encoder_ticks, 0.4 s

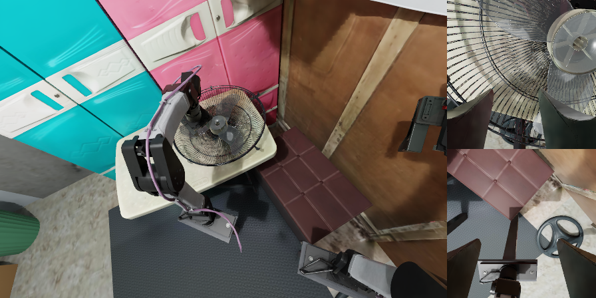R joints -11 86 110 -86 -5 -10, 279 -275 316, 47 0 -88, 0 -100 0, 87. L joints 18 94 80 -61 -15 -43, 305 348 148, 15 32 -93, 89 -46 -2, 50. Camera -7 -12 730, 37 35 -86, 35 -91 -22
1924,3027,3300,1066,1991,1939,87,2248,3116,2954,1350,1877,1560,50

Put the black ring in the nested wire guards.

1924,3027,3300,1066,1991,1939,87,2324,3007,2847,1363,1883,1575,57
